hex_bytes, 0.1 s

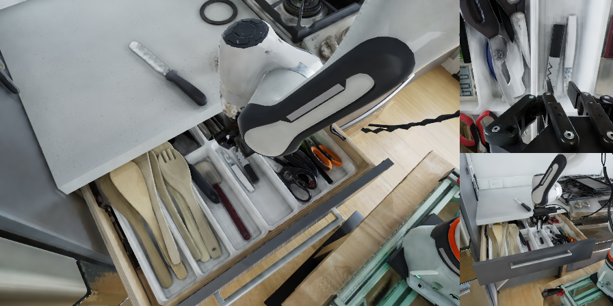R 28 650 356, 0 100 -1, -84 0 -55, 27. Camera 574, 0 89 45, 100 0 0

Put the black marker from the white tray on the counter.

800800800800800800B32
